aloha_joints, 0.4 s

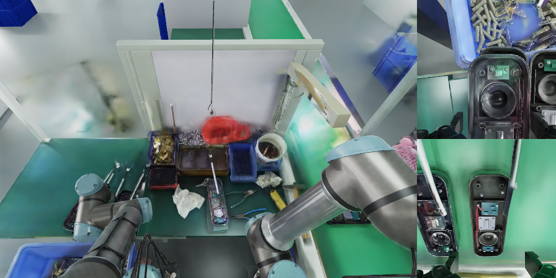R joints 13 -70 98 -88 -83 -169, 262 -613 117, 0 50 -86, -100 0 0, 88. L joints 100 -100 147 -138 -90 17, 264 392 44, 1 0 -100, 13 99 0, 88. Camera -64 24 980, 63 -1 -78, -2 -100 0
[1.750, -1.743, 2.573, -2.405, -1.574, 0.305, 1.00, 0.225, -1.220, 1.704, -1.543, -1.456, -2.945, 1.00]

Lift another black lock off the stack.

[1.751, -1.741, 2.575, -2.409, -1.574, 0.303, 1.00, 0.225, -1.223, 1.699, -1.537, -1.456, -2.946, 1.00]
